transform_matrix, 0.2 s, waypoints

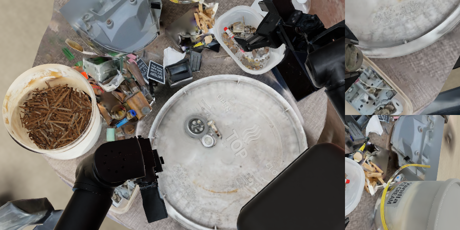R 449 -340 167, 76 21 -62, 26 -97 -1, 107. L 334 83 81, 7 -1 -100, 41 91 2, 40. Camera 187 114 1202, 18 -15 -97, -64 -77 0
right matrix: 0.599 0.257 0.759 0.449 0.150 -0.966 0.208 -0.340 0.787 -0.011 -0.617 0.167; gripper: 0.107
left matrix: -0.911 0.407 0.066 0.334 0.408 0.913 -0.011 0.083 -0.065 0.017 -0.998 0.081; gripper: 0.040

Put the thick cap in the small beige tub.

left matrix: -0.993 0.101 0.057 0.349 0.101 0.995 0.001 0.144 -0.057 0.007 -0.998 0.083; gripper: 0.025
